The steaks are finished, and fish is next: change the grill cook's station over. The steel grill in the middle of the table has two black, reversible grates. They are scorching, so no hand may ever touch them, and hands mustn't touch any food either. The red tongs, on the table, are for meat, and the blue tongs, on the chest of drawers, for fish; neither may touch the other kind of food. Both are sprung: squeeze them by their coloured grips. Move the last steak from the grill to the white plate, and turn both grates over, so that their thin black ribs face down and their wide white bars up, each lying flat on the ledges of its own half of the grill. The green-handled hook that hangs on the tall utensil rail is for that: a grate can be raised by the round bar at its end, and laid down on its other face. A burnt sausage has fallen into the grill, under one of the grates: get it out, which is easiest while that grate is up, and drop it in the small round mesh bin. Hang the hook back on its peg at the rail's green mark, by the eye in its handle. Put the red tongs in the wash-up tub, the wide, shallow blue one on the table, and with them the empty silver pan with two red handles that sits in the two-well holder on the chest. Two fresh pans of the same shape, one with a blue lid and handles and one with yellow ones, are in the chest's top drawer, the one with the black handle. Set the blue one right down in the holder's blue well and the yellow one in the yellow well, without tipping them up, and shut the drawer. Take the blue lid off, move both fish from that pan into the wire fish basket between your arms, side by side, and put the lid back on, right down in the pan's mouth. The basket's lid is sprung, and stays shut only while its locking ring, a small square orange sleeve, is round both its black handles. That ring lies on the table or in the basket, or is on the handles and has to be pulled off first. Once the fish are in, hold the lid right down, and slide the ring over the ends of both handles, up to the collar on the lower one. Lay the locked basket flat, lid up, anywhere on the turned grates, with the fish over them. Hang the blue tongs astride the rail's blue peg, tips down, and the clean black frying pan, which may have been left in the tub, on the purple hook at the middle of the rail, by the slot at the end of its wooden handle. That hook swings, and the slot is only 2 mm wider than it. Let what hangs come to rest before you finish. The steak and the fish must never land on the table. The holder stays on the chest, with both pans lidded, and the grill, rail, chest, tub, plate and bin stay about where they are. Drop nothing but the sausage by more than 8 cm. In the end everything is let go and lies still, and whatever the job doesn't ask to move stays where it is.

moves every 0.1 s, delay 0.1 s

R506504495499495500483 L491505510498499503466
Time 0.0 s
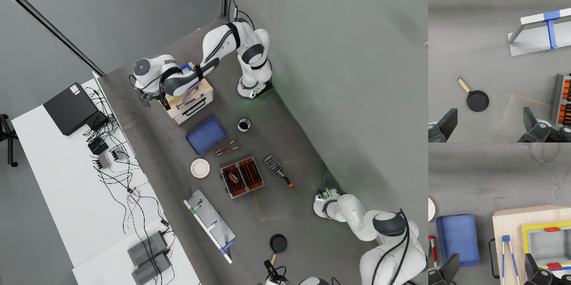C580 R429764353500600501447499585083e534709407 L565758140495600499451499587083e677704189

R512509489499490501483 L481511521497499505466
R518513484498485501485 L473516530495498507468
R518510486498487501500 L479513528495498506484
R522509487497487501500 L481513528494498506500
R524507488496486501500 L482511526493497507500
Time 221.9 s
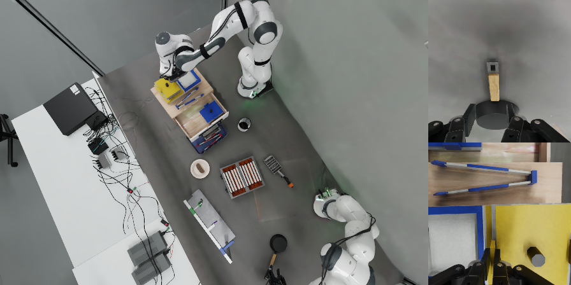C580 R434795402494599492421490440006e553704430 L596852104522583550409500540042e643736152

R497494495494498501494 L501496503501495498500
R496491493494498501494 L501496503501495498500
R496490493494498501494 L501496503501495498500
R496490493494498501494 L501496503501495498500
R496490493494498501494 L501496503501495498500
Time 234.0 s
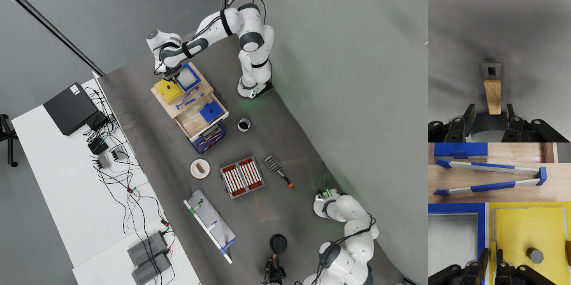C580 R433805404513596476420496440013e539706423 L601865113524582552408501540042e641736154

R501471499 L496512502
R503462498501502501505 L495509500
R506455498501503501505 L494507499
R507458499502504501500 L494507499
R517471491504510500500 L494507499
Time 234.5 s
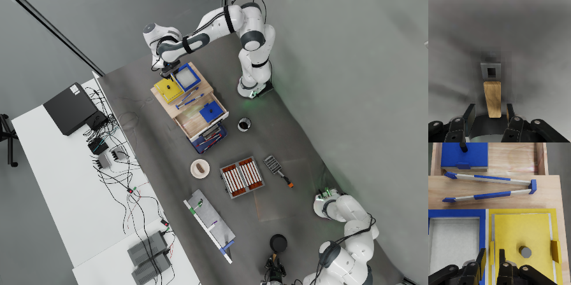C580 R433792403513596474420494440018e542705424 L601867113524582552408501540042e641736154

R527485485506517500500 L494507499
R536500478508521499500 L495507499
R544509474509524499500 L495507499
R536512481507518501500 L497506499
R537513482507518502500 L498504499
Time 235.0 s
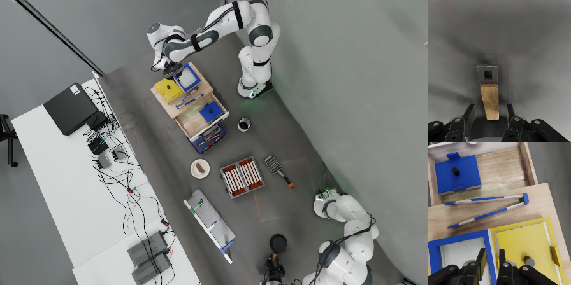C580 R442788394511596476408500460018e550704428 L601868114523583551409501541042e641736154

R538513482507520502500 L498503498
R531512487507517503500 L498503498
R534512484507518503500 L498503498
R536512482507521503500 L498503498
R530511487507517503500 L498503498
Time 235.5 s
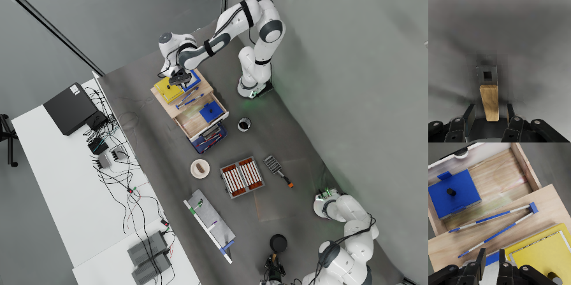C580 R452791386508597478402504482018e560704432 L601868114523583551409501541042e640737154

R533511486507518503500 L498502498
R535512485508521503500 L498502499
R527510490507517504500 L498501499
R530511489507519504500 L498500499
R532512487508521504500 L498500498
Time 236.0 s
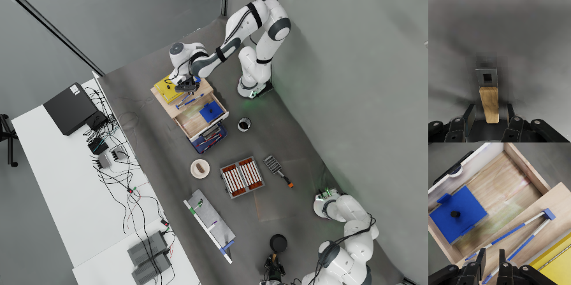C580 R463794378505598482400506503018e568704434 L601868114524583551409501541042e640737154

R526511492507518504500 L498500498
R529511490507519505500 L498500498
R531512488508521505500 L498500499
R525510493507517505500 L498500499
R528511491507518505500
